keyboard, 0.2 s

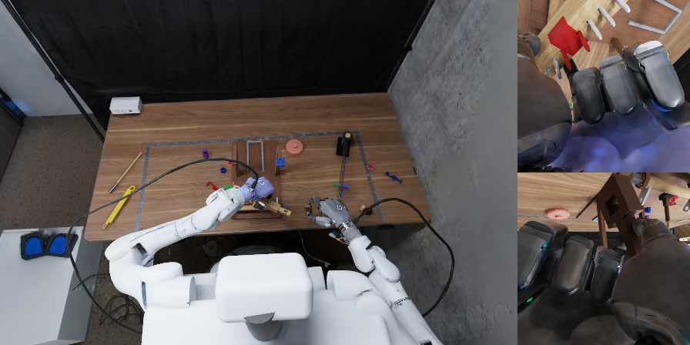R 191 1140 470, -55 78 31, -14 28 -95, 8, tips -55 -157 232, -54 -172 233, -27 -148 136, -6 -149 133, 15 -156 127. L 29 1133 493, -2 100 1, 43 0 90, 26, tips -53 155 228, -53 190 229, -23 156 128, -4 159 124, 14 165 116. Camera 1304, 0 87 48, 100 0 0

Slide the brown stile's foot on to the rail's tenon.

R> a9 r12 s9 k4 e6 j4 x8 L> x26
